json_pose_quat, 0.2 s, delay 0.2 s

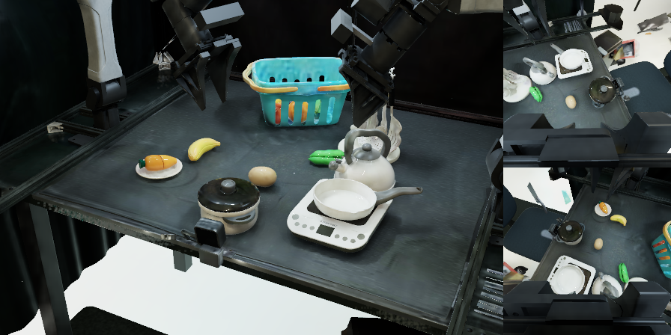R -78 -181 193, -19 55 -82, 95 32 0, 50. L -129 94 194, -22 -61 -76, -94 33 1, 51. Camera -1070 -435 656, 79 37 -49, 42 -91 -1
{"right": {"position": [-0.078, -0.181, 0.193], "rotation": [0.247, -0.554, -0.775, -0.177], "gripper": 0.050}, "left": {"position": [-0.129, 0.094, 0.194], "rotation": [0.286, 0.544, -0.764, 0.197], "gripper": 0.051}}

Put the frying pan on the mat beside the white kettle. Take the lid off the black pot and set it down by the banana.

{"right": {"position": [-0.093, -0.229, 0.142], "rotation": [0.177, -0.512, -0.833, -0.111]}, "left": {"position": [-0.172, 0.075, 0.162], "rotation": [0.246, 0.525, -0.799, 0.157]}}
